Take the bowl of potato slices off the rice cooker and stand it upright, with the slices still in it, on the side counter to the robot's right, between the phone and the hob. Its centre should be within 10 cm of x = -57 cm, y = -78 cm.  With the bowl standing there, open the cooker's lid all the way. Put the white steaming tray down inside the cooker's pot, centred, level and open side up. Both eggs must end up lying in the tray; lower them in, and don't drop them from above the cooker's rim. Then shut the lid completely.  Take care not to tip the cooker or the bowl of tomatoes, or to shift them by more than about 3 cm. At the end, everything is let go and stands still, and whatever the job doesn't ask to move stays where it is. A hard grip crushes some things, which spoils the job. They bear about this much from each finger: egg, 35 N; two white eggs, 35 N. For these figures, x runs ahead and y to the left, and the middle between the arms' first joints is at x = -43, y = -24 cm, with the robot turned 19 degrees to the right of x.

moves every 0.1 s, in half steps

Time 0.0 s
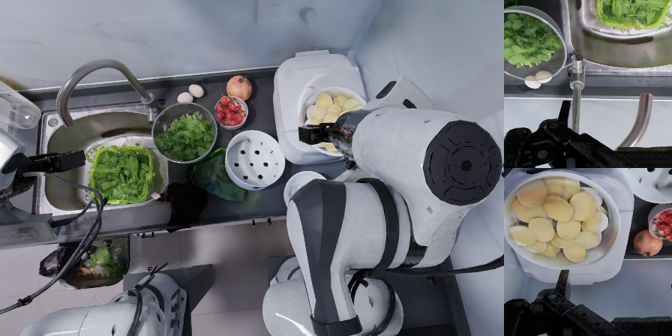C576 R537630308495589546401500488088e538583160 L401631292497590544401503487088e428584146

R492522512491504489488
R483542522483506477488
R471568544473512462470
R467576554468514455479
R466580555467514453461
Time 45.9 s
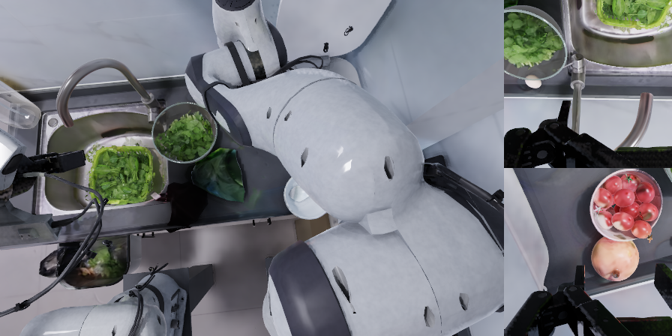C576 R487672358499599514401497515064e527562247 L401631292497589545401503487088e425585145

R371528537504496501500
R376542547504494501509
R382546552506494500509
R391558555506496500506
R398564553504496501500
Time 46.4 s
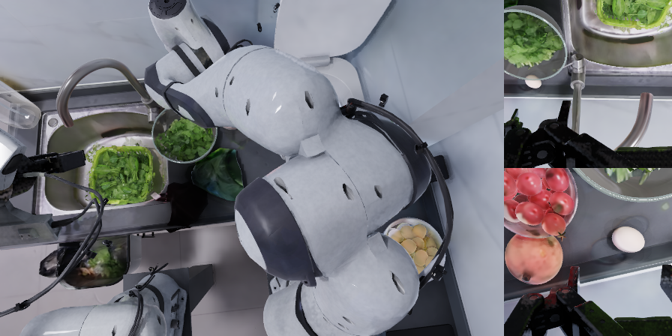C576 R455685369497598518401495510073e518573266 L401631292497589545401503487088e425585145

R430580547
R459590542
R486580528
R491564519
R498526509
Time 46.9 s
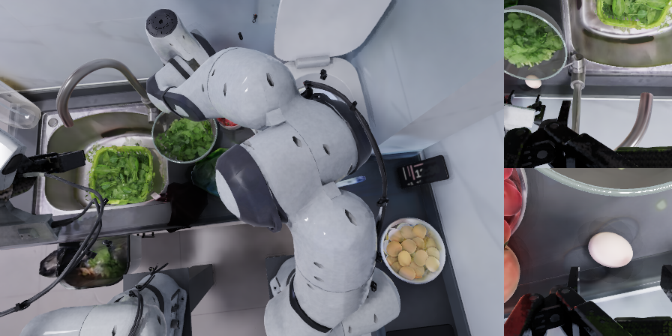C576 R448704376497598518401495509073e511586278 L401631292497589545401503487088e425585145

R497506506
R500496503
hold
hold
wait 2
R497526506503498497500
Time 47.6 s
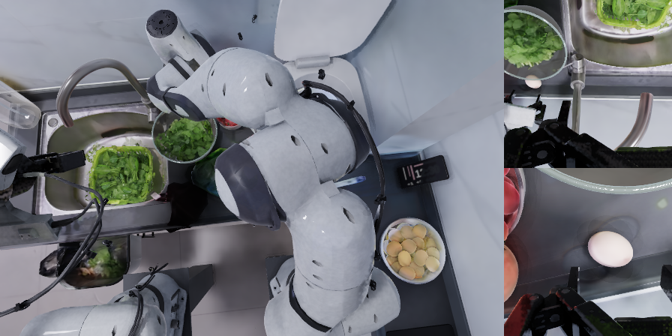C576 R448704376497598518400495509073e511587279 L401631292497589545401503487088e425585145

R496550510504498496500
R494568513
R496562516
R499544516
R499536513
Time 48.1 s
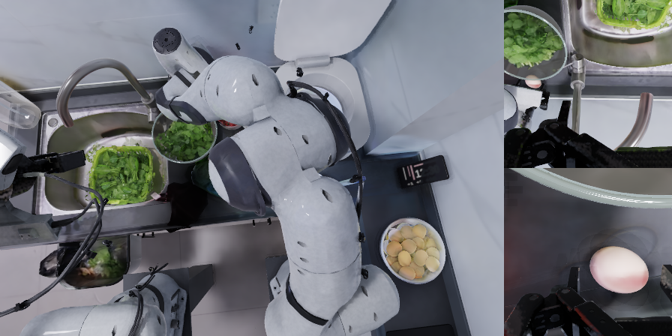C576 R447719379498598520400497508073e507595284 L401631292497589545401503487088e425585145

R496532510
R499532510
R499520507
R499506504
R499494501500500500478
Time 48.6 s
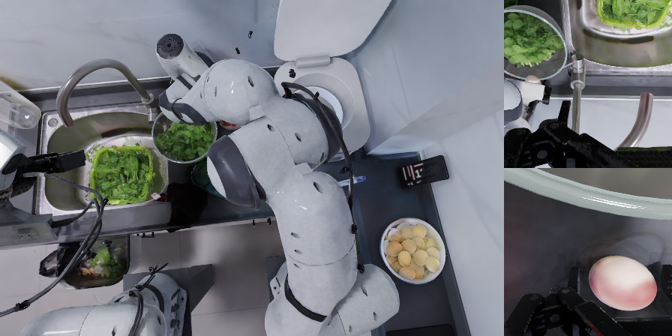C576 R447724380498598520400497508071e506599286 L401631292497589545401503487088e425585145

R500496500500500500478
R500500500500500500482
R499502499500500500492
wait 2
R501486496
R501470493
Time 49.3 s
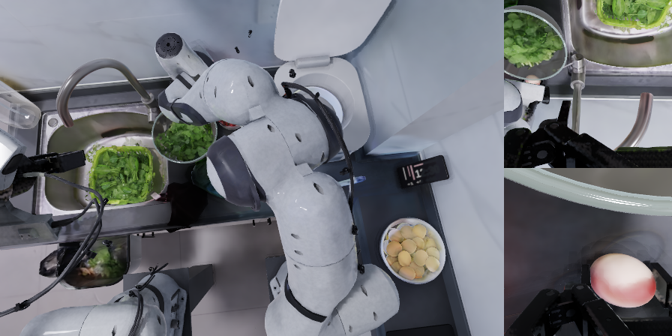C576 R447722380499598520400497508055e506598285 L401631292497589545401503487088e425585145

R501450490
R501444487
R501436484
R502428483
R502430483
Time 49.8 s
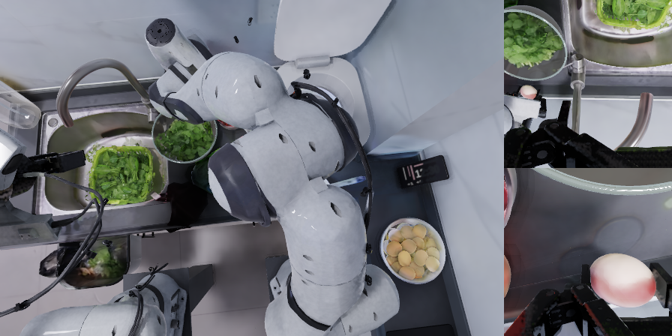C576 R447707377499598520400497508054e509589280 L401631292497589545401503487088e425585145

R502444483
R501476490
R501494499
R500500500
hold
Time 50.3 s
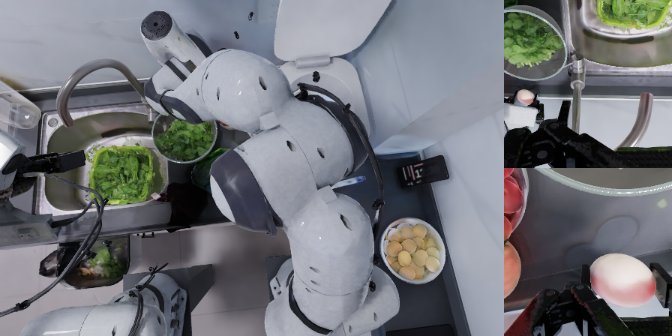C576 R447702376499598520400497508054e510585277 L401631292497589545401503487088e425585145

R499496501
hold
hold
hold
hold
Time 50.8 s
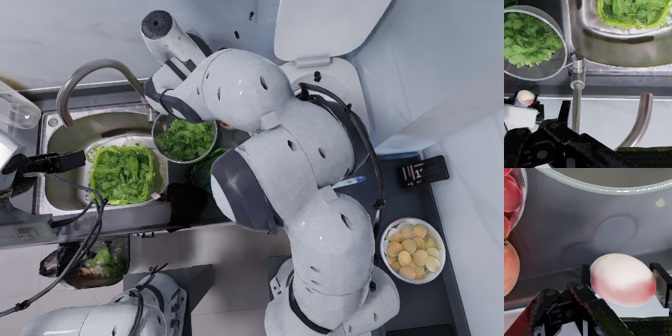C576 R447702376498598520400497508054e510584276 L401631292497589545401503487088e425585145

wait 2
R501472493
R504444487
R528414472497500500490
R552408464496500499490
R589424459493500499490
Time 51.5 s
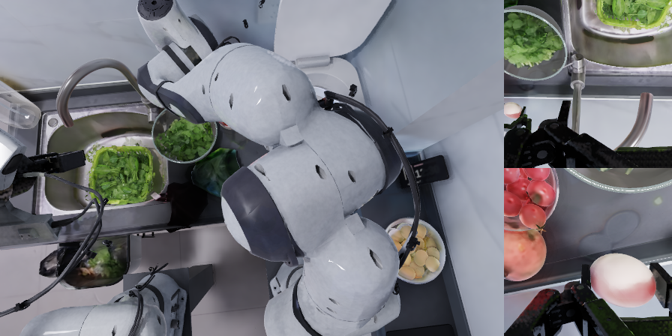C576 R455684371499598518400498508054e516575267 L401631292497589545401503487088e425585145

R606438455492500500490
R618452453490500502490
R618452453492500500490
R617458452492500500490
R617464455492498500490
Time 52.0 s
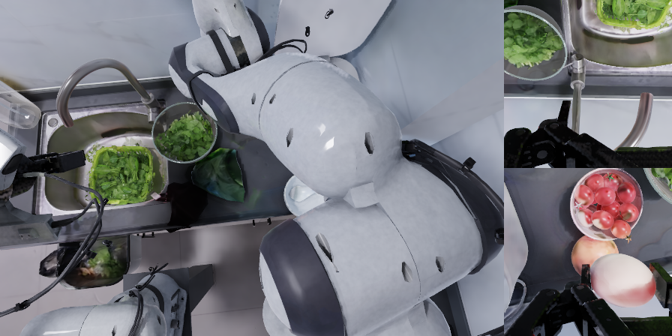C576 R485671360499600510400499508054e526563250 L401631292497589545401503487088e425585145

R627476459490498502490
R628482460489500501490
R626494460489500501490
R626502460490500499490
R627506461489500501490
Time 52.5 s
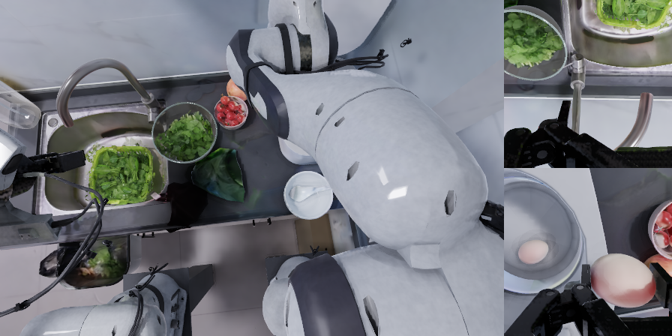C576 R518668349499600500400499508054e532559239 L401631292497589545401503487088e425585145

R629506463489500501490
R623518466489500501490
R620532469490500499490
R583578481493500499490
R549614496
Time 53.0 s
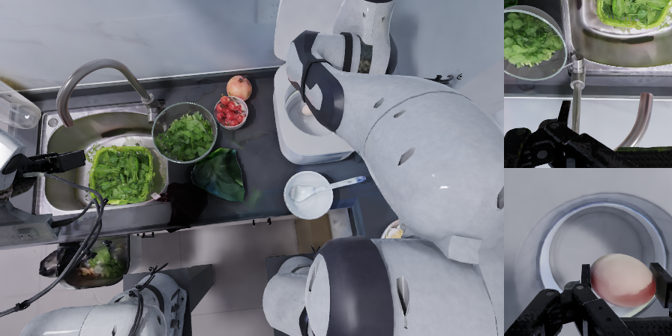C576 R546679342499600491400499509054e537559241 L401631292497589545401503487088e425585145

R517640505
R517632505
R514604505
R507590504
R503568503
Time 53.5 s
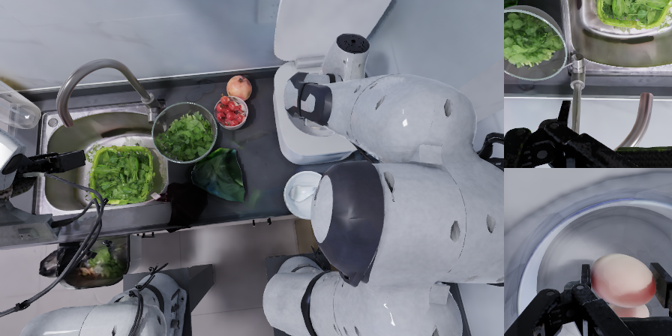C576 R548708342499600491400499508054e540566258 L401631292497589545401503487088e425585145

R504556501
R504540501
R503532503
R503516503
R503504503
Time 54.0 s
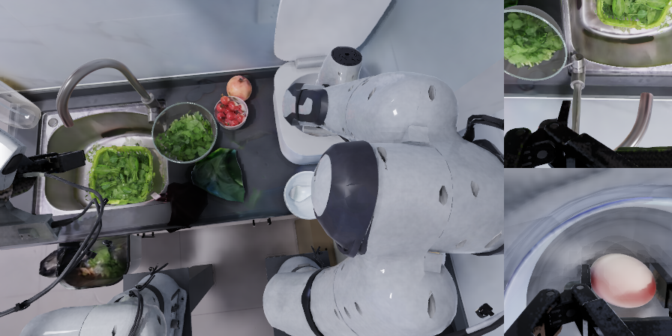C576 R548716342499600491400499508054e541569264 L401631292497589545401503487088e425585145

R503498503501500499514
R503500500501500499510
R501500499501500499510
hold
hold
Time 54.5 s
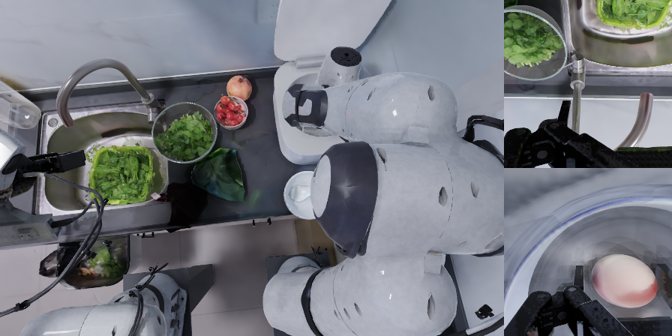C576 R549716342499600491400500508064e541569263 L401631292497589545401503487088e425585145

hold
hold
hold
hold
R500470500
R500442500
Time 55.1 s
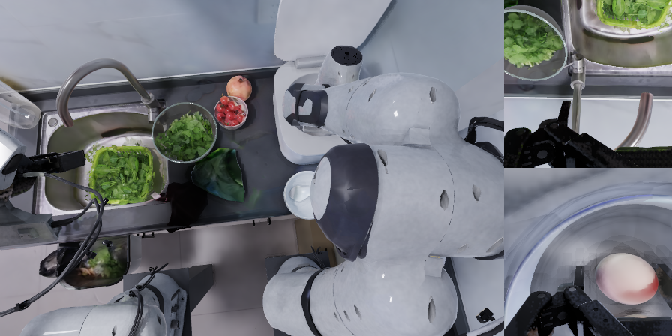C576 R549713342500600492400500508064e540568261 L401631292497589545401503487088e425585145

R500404497
R497392497
R496376499
R496364499
R494356503503510503500
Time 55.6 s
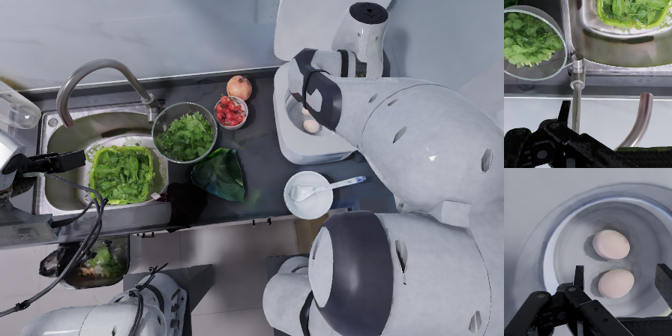C576 R549682343500600493400501510064e537560242 L401631292497589545401503487088e425585145

R493360507509520505500
R491372519519538509500
R488378525526552510500
R486394528530556511500
R484406529530558511500
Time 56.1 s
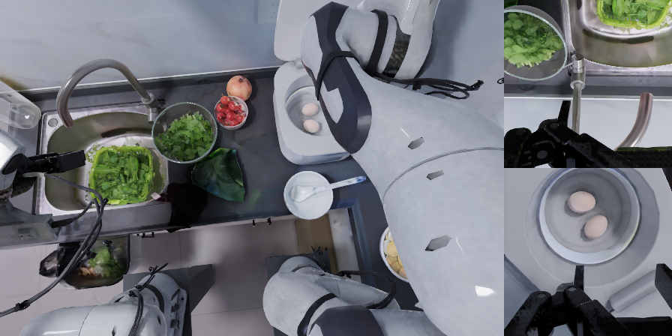C576 R547649349494599516413487548064e534557223 L401631292497589545401503487088e425585145

R485412535529558516506
R485408540528558520506
R482404543527554527500
R484404547526552531500
R484406553526550537510
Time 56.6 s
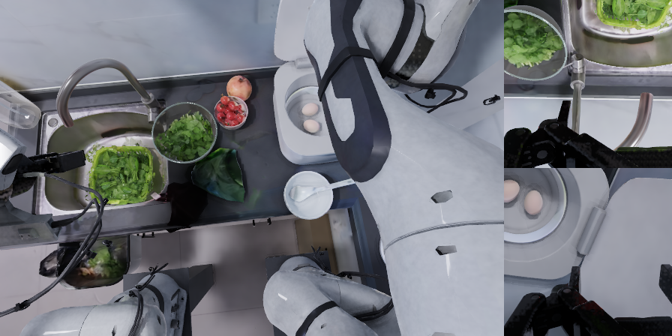C576 R543624360488589545455455577072e531557214 L401631292497589545401503487088e425585145

R483404555526548537510
R483420560523542534507
R482434565518538530500
R484482577511522518500
R486520584503506506500
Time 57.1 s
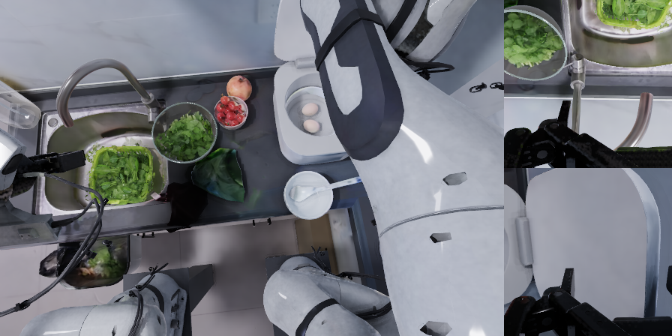C576 R539610376485577562492436577081e531557218 L401631292497589545401503487088e425585145

R489542571
R494536554
R495516520
R495504506
hold
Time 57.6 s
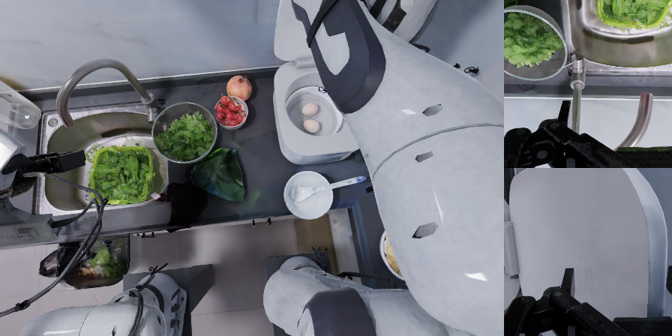C576 R538616385484577562492436577081e533557228 L401631292497589545401503487088e425585145

hold
hold
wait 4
R504502471501500501493
R507506442501500501493
R510510409503498503488
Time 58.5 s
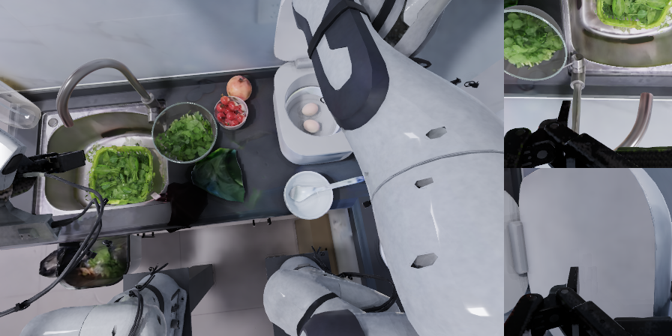C576 R539616378484576563492436576073e532557222 L401631292497589545401503487088e425585145

R509514400503498503493
R508522402506498503487
R507530403507500501492
R506536408507500501492
R507542409507498501500
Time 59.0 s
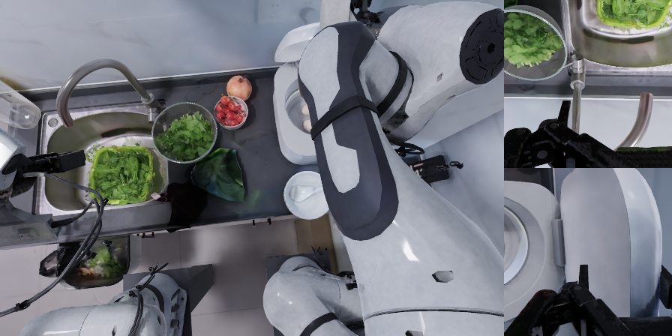C576 R541622354483573566493432573058e529560198 L401631292497589545401503487088e425585145

R509546416507498501500
R507550418507500501500
R505558423504498504500
R502564429506496505500
R509570440505490513507
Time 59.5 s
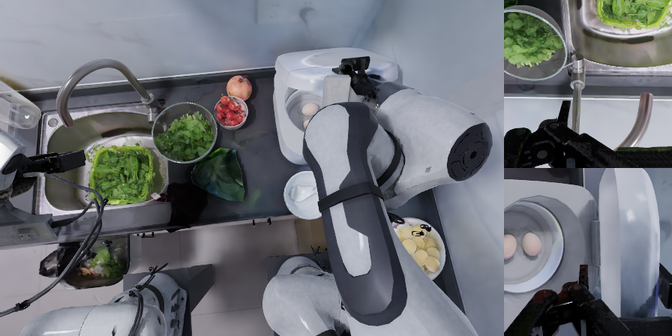C576 R543636335480570568493429571059e531566182 L401631292497589545401503487088e425585145

R510576447504486517507
R516578458501478523511
R520578464501472525507
R521574474498470528512
R522574479498470528507
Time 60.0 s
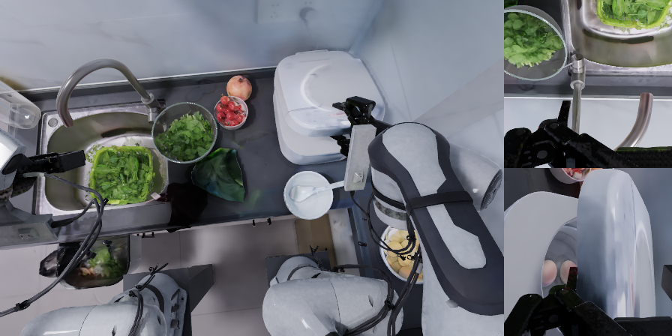C576 R547657323452564560493429570077e546567183 L401631292497589545401503487088e425585145

R519566491498474526514
R520562493501478523509
R515554495501484517506
R511548494501488514500
R505538494502494507500
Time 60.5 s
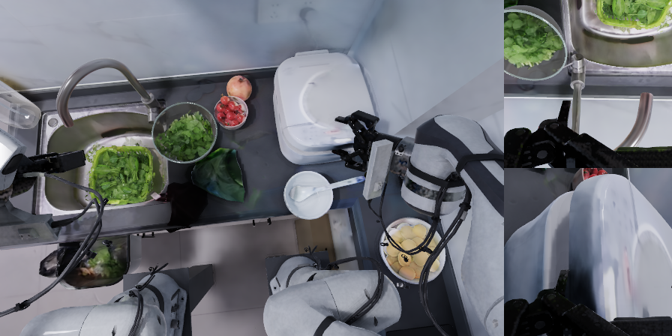C576 R551672320433555550493429570088e555561202 L401631292497589545401503487088e425585145

R504534493
R502522486
R502514480
R502506477e492500485
R500504476e491502481
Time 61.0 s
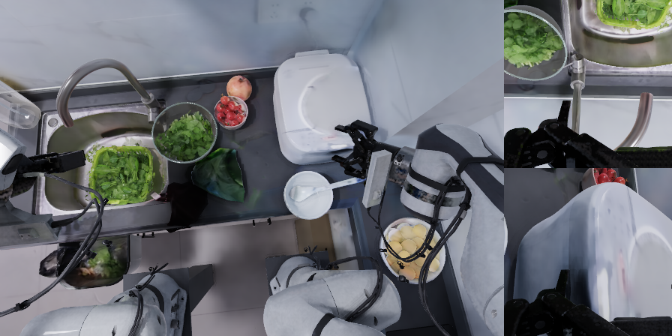C576 R552676316433555550493428569088e555561204 L401631292497589545401503487088e425585145

R498502485
R497500494
hold
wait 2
R499482483
R500462467
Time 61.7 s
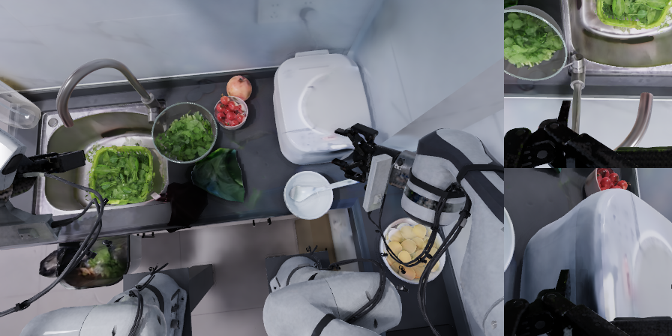C576 R551674313433555550493428569088e553562199 L401631292497589545401503487088e425585145

R494434459
R487424461
R475410471
R471400479
R472412483
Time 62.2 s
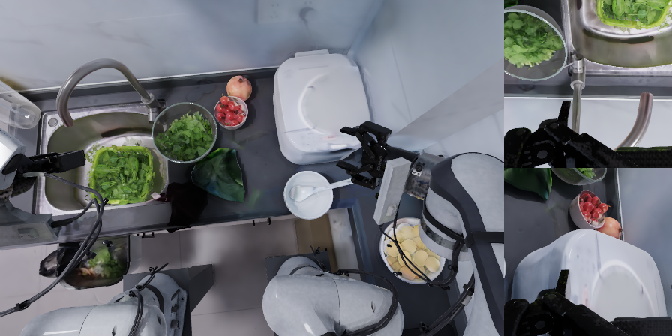C576 R547652306433554550493428569088e542571174 L401631292497589545401503487088e425585145

R478434485
R488472492
R494492497
hold
hold
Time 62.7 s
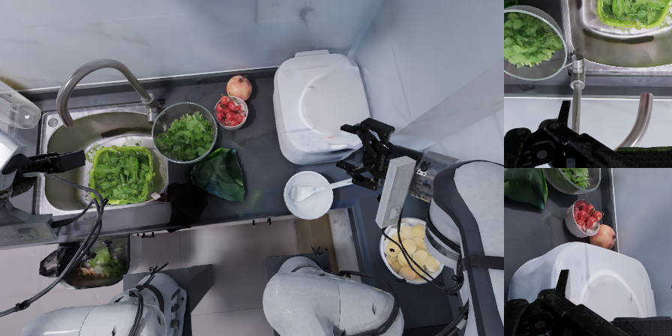C576 R545646304433555550493428569088e537575169 L401631292497589545401503487088e425585145

hold
hold
hold
hold
hold
